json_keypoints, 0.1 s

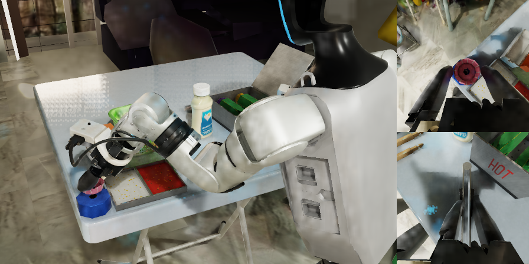R 224 -267 30, 57 25 -78, 39 -92 -1, 21. L 368 189 67, 57 22 -79, 36 -93 0, 48. Camera -261 594 571, 58 -66 -48, -75 -66 0
{"right": {"points": [155.1, -297.4, 123.3, 215.6, -247.9, 30.0, 231.8, -285.9, 29.5]}, "left": {"points": [300.0, 162.7, 162.2, 380.5, 157.1, 67.1, 356.0, 221.0, 67.2]}}

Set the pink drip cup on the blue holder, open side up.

{"right": {"points": [173.0, -302.9, 123.6, 229.9, -252.6, 30.2, 241.0, -269.2, 30.1]}, "left": {"points": [299.9, 162.6, 162.2, 378.6, 161.6, 67.0, 357.5, 216.7, 67.2]}}
